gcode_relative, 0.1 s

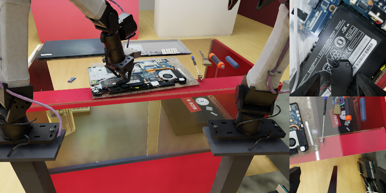R 277 -357 302, 47 -1 -88, -2 -100 0, 90. L 286 44 43, 22 -19 -96, -67 -74 -1, 42. Camera -414 3 417, 83 -5 -55, -5 -100 2

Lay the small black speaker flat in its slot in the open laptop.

T2 G91 G1 X-0.1 Y0.1 Z0.5 A0.0 B0.0 C0.2 S43.2
